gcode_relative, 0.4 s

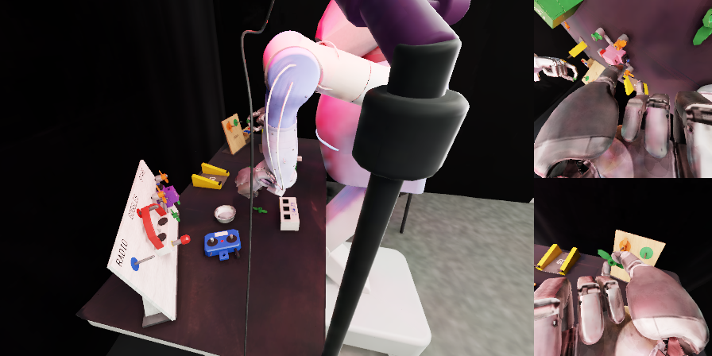R 492 -293 184, 94 33 1, 22 -63 75, 13, tips -47 -78 196, -45 -99 196, -28 -75 101, -8 -76 93, 11 -84 84. L 409 93 74, 7 -62 -78, 90 37 -22, 35, tips -49 73 196, -48 119 196, -28 79 96, -7 80 91, 13 87 82. Camera 236 816 597, 12 -82 -55, -99 -15 0

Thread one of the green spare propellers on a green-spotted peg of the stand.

T1 G91 G1 X4.2 Y-6.0 Z-1.8 A2.7 B1.0 C-2.9 S5.5
T2 G91 G1 X-2.8 Y-6.3 Z-0.9 A1.0 B-0.8 C-2.3 S34.6
